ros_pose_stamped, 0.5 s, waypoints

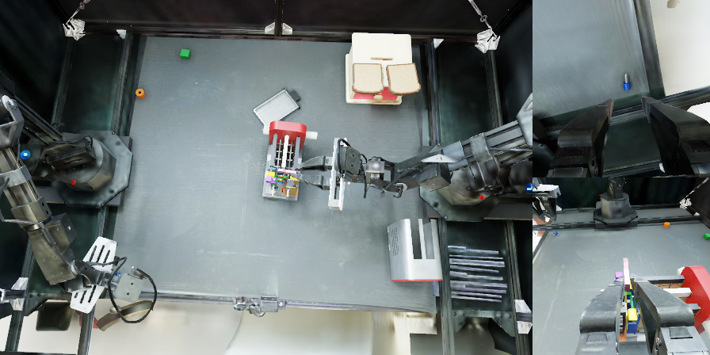R -32 -49 177, 9 97 -23, 100 -9 0, 5. L -263 368 72, 0 -3 -100, -97 25 -1, 31. Camera -277 1 1035, 26 2 -97, 4 -100 -1
right_pose: {position: {x: -0.0320, y: -0.0488, z: 0.1772}, orientation: {x: -0.579, y: -0.530, z: -0.459, w: 0.417}}
right_gripper: {position: 0.0055}
left_pose: {position: {x: -0.2631, y: 0.3684, z: 0.0716}, orientation: {x: 0.611, y: -0.792, z: 0.013, w: 0.012}}
left_gripper: {position: 0.0307}

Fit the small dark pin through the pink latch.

right_pose: {position: {x: -0.0340, y: -0.0500, z: 0.1750}, orientation: {x: -0.578, y: -0.532, z: -0.457, w: 0.417}}
right_gripper: {position: 0.0000}
left_pose: {position: {x: -0.2639, y: 0.3803, z: 0.0428}, orientation: {x: 0.631, y: -0.776, z: 0.000, w: 0.000}}
left_gripper: {position: 0.0312}
